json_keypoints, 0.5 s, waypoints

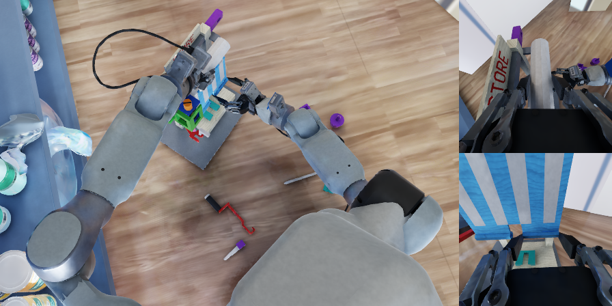R 531 -351 165, 94 16 -31, 17 -99 0, 70. L 538 -307 366, 21 -66 -72, -98 -17 -14, 43. Camera 116 44 1433, 19 -20 -96, -72 -69 0
{"right": {"points": [418.5, -370.2, 202.1, 523.4, -306.8, 164.9, 538.5, -395.4, 165.0]}, "left": {"points": [512.4, -227.0, 451.6, 507.3, -311.9, 361.2, 569.0, -301.2, 369.8]}}

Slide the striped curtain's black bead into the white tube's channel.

{"right": {"points": [418.1, -368.2, 202.3, 526.5, -324.8, 165.1, 534.8, -373.4, 165.3]}, "left": {"points": [512.3, -227.0, 451.6, 528.2, -308.2, 364.1, 547.7, -304.9, 366.8]}}
